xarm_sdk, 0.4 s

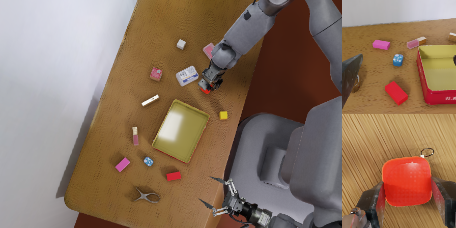R 400 -217 21, 6 18 -98, 94 -34 0, 46. L 301 209 224, 95 -16 -26, -17 -99 -2, 88. Camera 445 180 1448, 5 -16 -99, -95 -31 0
right.set_servo_cartesian([400.1, -217.4, 21.4, -179.7, -11.1, 69.9])
right.set_gripper_position(441)
left.set_servo_cartesian([300.7, 209.4, 223.8, -176.4, -74.9, -13.2])
left.set_gripper_position(850)

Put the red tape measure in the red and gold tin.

right.set_servo_cartesian([416.5, -170.9, 76.3, -179.9, -10.9, 71.8])
right.set_gripper_position(338)
